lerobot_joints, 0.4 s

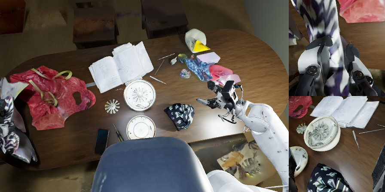R joints -157 -21 154 -117 -7 -39 11, 381 -307 337, 64 73 -23, 72 -68 -15, 105. L joints 15 23 -26 -119 10 2 -68, 327 561 349, 41 31 -86, -8 -92 -38, 15. Camera 185 -14 1030, 28 -3 -96, -12 -99 0
{"right_j1.pos": -156.5, "right_j2.pos": -21.1, "right_j3.pos": 153.8, "right_j4.pos": -117.2, "right_j5.pos": -7.1, "right_j6.pos": -38.8, "right_j7.pos": 10.9, "right_grip.pos": 87, "left_j1.pos": 15.0, "left_j2.pos": 22.9, "left_j3.pos": -26.3, "left_j4.pos": -119.1, "left_j5.pos": 10.2, "left_j6.pos": 2.5, "left_j7.pos": -68.1, "left_grip.pos": 13}

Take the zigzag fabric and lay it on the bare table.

{"right_j1.pos": -154.1, "right_j2.pos": -17.1, "right_j3.pos": 154.5, "right_j4.pos": -122.2, "right_j5.pos": 5.6, "right_j6.pos": -28.4, "right_j7.pos": 17.1, "right_grip.pos": 93, "left_j1.pos": 12.3, "left_j2.pos": 25.3, "left_j3.pos": -27.7, "left_j4.pos": -120.0, "left_j5.pos": 6.8, "left_j6.pos": -5.8, "left_j7.pos": -66.3, "left_grip.pos": 0}
